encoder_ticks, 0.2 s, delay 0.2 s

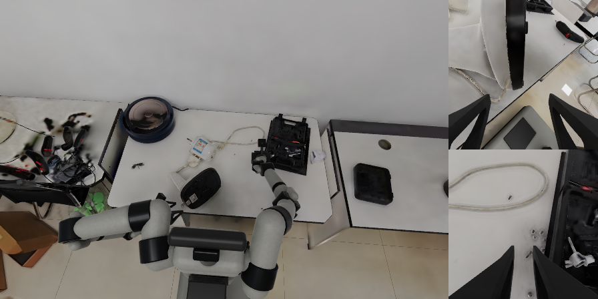R joints -34 21 -46 -52 55 9 12, 616 -207 65, 77 3 -64, 6 -100 2, 21. L joints -13 87 -75 -110 54 -35 -21, 249 193 104, 52 -75 -41, -66 -66 37, 67. Camera -121 -34 1284, 52 2 -85, 7 -100 2
1665,2285,1525,1455,2672,2151,2187,21,1904,3041,1197,797,2660,1644,1804,67

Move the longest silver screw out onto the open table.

1674,2229,1574,1529,2642,2126,2199,21,1904,3041,1197,797,2660,1644,1804,68
